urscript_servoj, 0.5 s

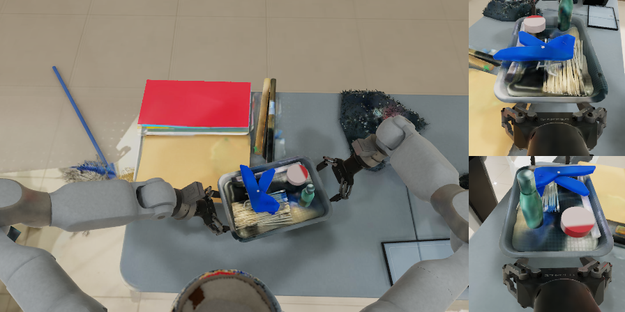R joints 17 43 -82 60 43 21 -75, 483 -260 101, -21 58 -79, 95 31 -2, 102. L joints -25 -39 96 -114 -74 21 5, 395 19 105, 18 -59 -78, -95 -30 1, 102. Camera -9 -12 1253, 46 2 -89, 3 -100 0
servoj([0.2964, 0.7476, -1.4388, 1.0413, 0.7474, 0.3747, -1.3049]) # right
rq_move(0) # right
servoj([-0.4322, -0.6799, 1.6743, -1.9816, -1.2882, 0.3697, 0.0810]) # left
rq_move(0) # left

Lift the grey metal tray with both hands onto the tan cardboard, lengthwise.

servoj([0.2933, 0.8889, -1.4064, 1.0909, 0.8000, 0.1530, -1.1469]) # right
rq_move(1) # right
servoj([-0.4622, -0.5825, 1.6669, -1.6526, -1.0422, 0.1887, 0.5846]) # left
